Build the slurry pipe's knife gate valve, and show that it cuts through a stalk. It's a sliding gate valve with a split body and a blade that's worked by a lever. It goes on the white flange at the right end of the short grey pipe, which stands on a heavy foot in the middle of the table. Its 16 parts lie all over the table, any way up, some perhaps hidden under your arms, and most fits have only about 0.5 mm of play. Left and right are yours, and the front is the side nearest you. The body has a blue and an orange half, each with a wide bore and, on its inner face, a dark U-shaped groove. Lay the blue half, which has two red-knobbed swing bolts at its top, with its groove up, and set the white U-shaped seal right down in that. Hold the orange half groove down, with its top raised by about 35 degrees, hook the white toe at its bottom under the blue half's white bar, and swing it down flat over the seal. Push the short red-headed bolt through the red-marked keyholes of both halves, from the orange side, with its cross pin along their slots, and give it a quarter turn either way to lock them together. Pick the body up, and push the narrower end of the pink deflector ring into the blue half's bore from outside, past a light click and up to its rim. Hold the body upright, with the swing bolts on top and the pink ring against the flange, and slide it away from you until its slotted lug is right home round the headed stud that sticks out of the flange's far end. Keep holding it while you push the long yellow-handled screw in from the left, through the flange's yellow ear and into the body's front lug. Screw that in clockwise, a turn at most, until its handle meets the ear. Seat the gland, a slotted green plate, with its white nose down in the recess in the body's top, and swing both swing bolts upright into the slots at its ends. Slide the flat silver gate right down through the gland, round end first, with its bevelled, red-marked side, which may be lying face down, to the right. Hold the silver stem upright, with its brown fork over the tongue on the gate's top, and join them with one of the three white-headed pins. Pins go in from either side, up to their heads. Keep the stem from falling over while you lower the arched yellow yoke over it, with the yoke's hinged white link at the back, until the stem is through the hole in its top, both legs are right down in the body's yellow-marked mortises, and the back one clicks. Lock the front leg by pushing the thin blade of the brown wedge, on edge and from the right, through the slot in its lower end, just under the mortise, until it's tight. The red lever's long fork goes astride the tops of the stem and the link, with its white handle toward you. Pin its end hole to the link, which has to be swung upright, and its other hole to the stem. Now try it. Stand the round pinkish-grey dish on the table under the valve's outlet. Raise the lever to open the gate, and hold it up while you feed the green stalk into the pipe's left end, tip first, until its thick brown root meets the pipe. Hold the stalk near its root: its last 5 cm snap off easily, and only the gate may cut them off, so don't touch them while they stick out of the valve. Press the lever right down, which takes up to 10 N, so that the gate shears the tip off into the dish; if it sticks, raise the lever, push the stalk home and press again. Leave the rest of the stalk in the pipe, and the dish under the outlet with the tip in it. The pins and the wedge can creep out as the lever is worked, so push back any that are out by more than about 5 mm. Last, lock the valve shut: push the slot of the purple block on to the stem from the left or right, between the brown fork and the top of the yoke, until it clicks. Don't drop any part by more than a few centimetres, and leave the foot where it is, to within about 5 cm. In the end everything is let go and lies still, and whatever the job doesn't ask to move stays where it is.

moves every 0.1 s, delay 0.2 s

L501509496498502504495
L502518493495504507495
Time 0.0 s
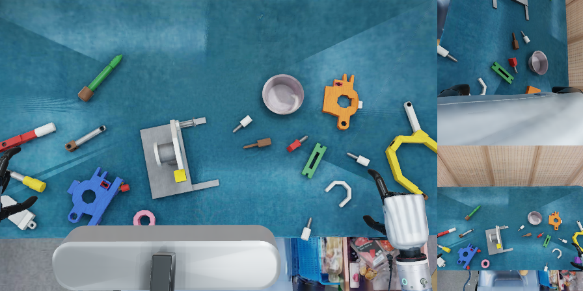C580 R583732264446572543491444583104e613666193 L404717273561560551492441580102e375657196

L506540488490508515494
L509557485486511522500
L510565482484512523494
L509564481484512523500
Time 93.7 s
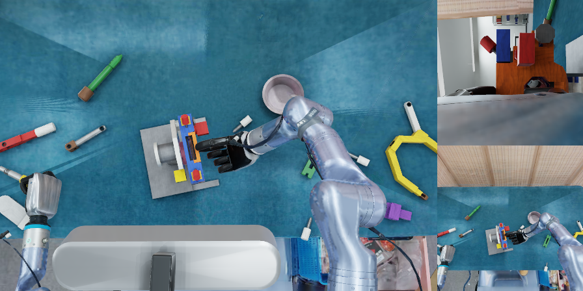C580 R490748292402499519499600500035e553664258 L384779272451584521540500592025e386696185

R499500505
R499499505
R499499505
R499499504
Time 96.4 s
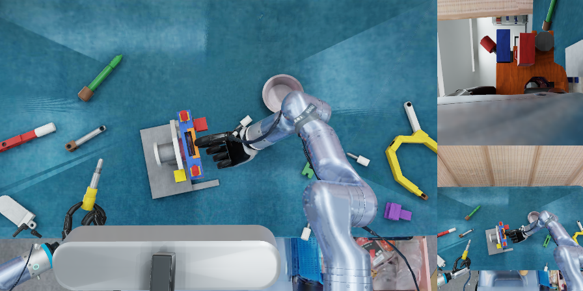C580 R490748295402499519499600500035e552667258 L424763260485551585583553483025e377666208

L514501498500532510490
L516499500500532509490
L523494510501532510490e524485540
L528492515501532510490
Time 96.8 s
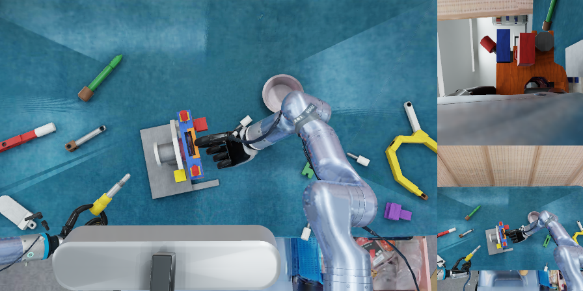C580 R490748295402499519499600500035e552667258 L429764258515551584560563451025e382661223

L531487525502529510490
L531486526501524509490
L525489519501517506490
L517493512500511504490
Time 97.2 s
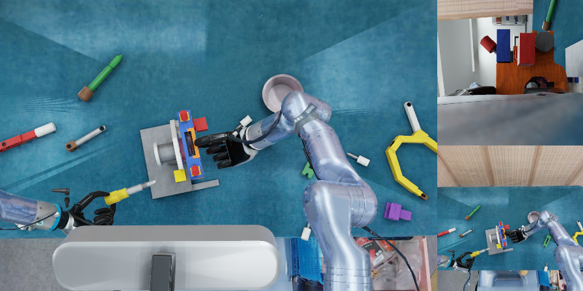C580 R490748295402499519499600500035e552667258 L439761265539555573526570433025e393655239

L507498504500505502490
L504499501
hold
hold
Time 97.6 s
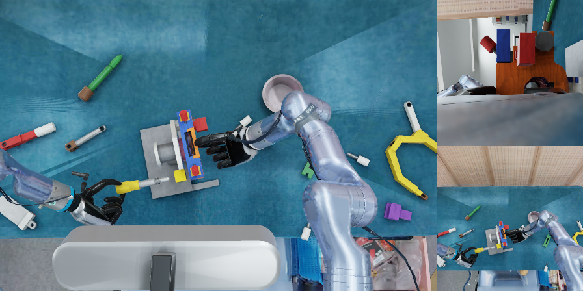C580 R490748295402499519499600500035e552667258 L444758270546557568514571431025e401652245

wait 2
L502500501500499499490
L505500502500499498490
L507501503500499497490
L508501502500499497490
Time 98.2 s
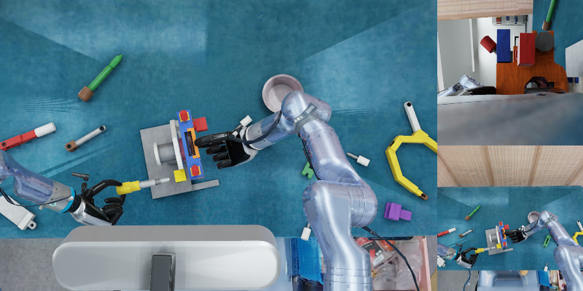C580 R490748295402499519499600500035e552667258 L445758269546557568515571431025e401652245

L505500500
L503500500
hold
hold
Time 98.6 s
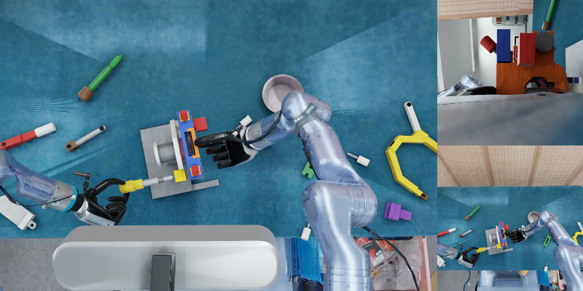C580 R490748295402499519499600500035e552667258 L446758270547555569517571432025e401654245

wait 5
L501499500
hold
L504499500
L506499501
